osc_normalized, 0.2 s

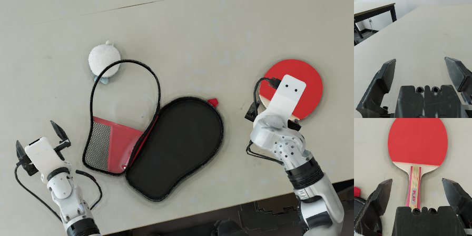R 356 -258 74, 46 -44 -77, -68 -73 1, 84. L 440 298 55, 92 35 -15, 35 -93 2, 84. Camera 79 44 949, 34 -8 -94, -23 -97 0

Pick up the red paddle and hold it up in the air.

[0.008, -0.005, -0.065, 0.051, 0.055, -0.044, -0.97, 0.000, 0.000, 0.000, 0.000, 0.000, 0.000, -1.00]
